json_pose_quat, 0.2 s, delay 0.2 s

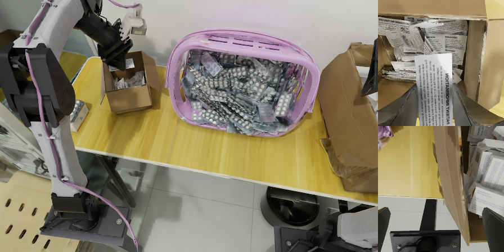R 276 -359 313, 47 -2 -88, -3 -100 0, 87. L 426 292 186, 23 -46 -86, -92 -38 -4, 31. Camera -121 17 716, 54 7 -84, 12 -99 0
{"right": {"position": [0.276, -0.359, 0.313], "rotation": [0.006, 0.970, -0.014, 0.243], "gripper": 0.087}, "left": {"position": [0.426, 0.292, 0.186], "rotation": [0.131, 0.798, -0.539, 0.234], "gripper": 0.031}}

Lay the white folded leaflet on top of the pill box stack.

{"right": {"rotation": [0.006, 0.970, -0.014, 0.244]}, "left": {"position": [0.378, 0.322, 0.178], "rotation": [0.118, 0.864, -0.426, 0.240], "gripper": 0.024}}
